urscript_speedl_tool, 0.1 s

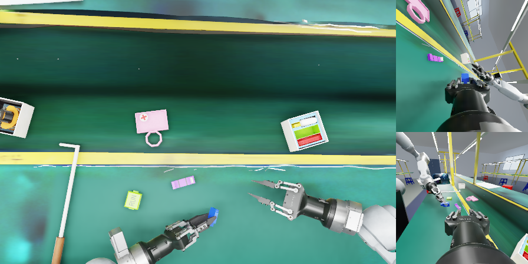R 188 755 -43, -89 36 29, 31 -2 95, 31. L 77 778 -117, 85 29 43, 37 -92 -11, 30. Camera 868, 6 99 13, 100 -6 0

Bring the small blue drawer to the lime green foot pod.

speedl(in_tool([0.019, -0.109, 0.073, -0.10, 0.37, 1.49]), a=5) # right
rq_move(180) # right
speedl(in_tool([0.122, 0.020, -0.097, -0.30, 0.50, -1.21]), a=5) # left
rq_move(255) # left
